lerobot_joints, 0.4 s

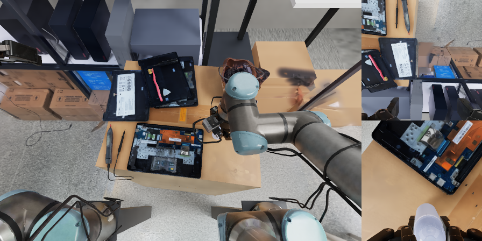R joints 94 -97 138 -131 -90 64, 333 -151 71, 0 0 -100, 87 50 0, 41. L joints 73 -127 112 -103 -81 -16, 375 372 420, 48 2 -88, -1 100 2, 88. Camera 76 0 759, 40 0 -92, 0 -100 0
{"right_j1.pos": 93.7, "right_j2.pos": -97.4, "right_j3.pos": 138.0, "right_j4.pos": -130.5, "right_j5.pos": -90.1, "right_j6.pos": 63.7, "right_grip.pos": 47, "left_j1.pos": 72.8, "left_j2.pos": -126.7, "left_j3.pos": 112.5, "left_j4.pos": -103.2, "left_j5.pos": -80.7, "left_j6.pos": -15.6, "left_grip.pos": 100}

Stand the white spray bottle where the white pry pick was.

{"right_j1.pos": 93.7, "right_j2.pos": -95.7, "right_j3.pos": 139.2, "right_j4.pos": -133.4, "right_j5.pos": -90.1, "right_j6.pos": 63.7, "right_grip.pos": 65, "left_j1.pos": 72.8, "left_j2.pos": -126.7, "left_j3.pos": 112.5, "left_j4.pos": -103.2, "left_j5.pos": -80.7, "left_j6.pos": -15.6, "left_grip.pos": 100}
